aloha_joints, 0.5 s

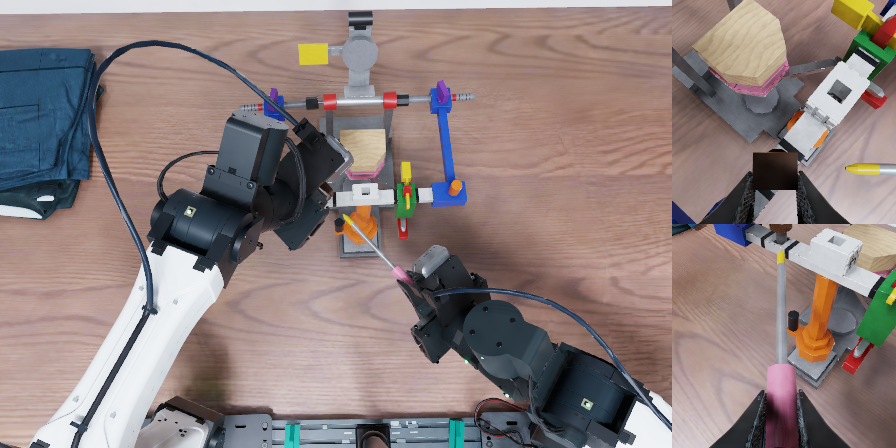R joints 56 43 31 -19 13 8, 189 -36 197, 66 57 -49, 65 -76 1, 13. L joints -23 75 67 -45 16 21, 302 79 218, 43 -46 -78, -74 -67 -2, 19. Camera 22 55 891, 33 0 -94, -1 -100 0
[-0.409, 1.313, 1.161, -0.783, 0.272, 0.367, 0.21, 0.985, 0.743, 0.535, -0.323, 0.232, 0.134, 0.15]

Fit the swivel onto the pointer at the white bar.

[-0.402, 1.318, 1.128, -0.759, 0.286, 0.368, 0.09, 0.985, 0.743, 0.535, -0.323, 0.232, 0.134, 0.00]
